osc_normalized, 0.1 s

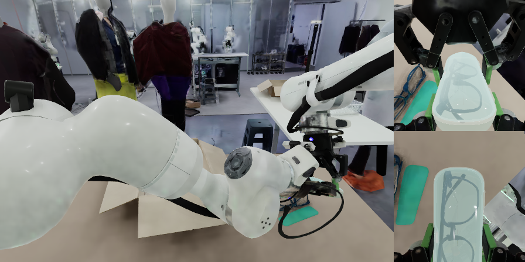R 416 -374 122, -50 -9 -86, -63 -65 43, 60. L 390 -345 129, 39 -74 -54, -63 -64 43, 58. Camera -103 -29 558, 90 4 -43, 3 -100 -3

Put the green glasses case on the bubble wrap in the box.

[0.000, 0.000, 0.000, 0.000, 0.000, 0.000, 0.51, 0.000, 0.000, 0.000, 0.000, 0.000, 0.000, 0.40]
